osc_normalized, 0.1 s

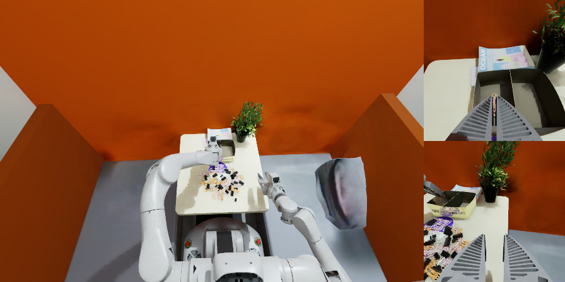R 534 -229 128, 84 11 -53, 14 -99 1, 35. L 752 43 91, 67 -5 -74, -7 -100 1, 4. Camera -81 60 1238, 62 0 -79, -2 -100 -1

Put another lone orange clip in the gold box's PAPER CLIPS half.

[0.000, 0.000, 0.000, 0.000, 0.000, 0.000, 0.39, 0.018, 0.000, -0.041, 0.000, 0.000, 0.000, 0.98]
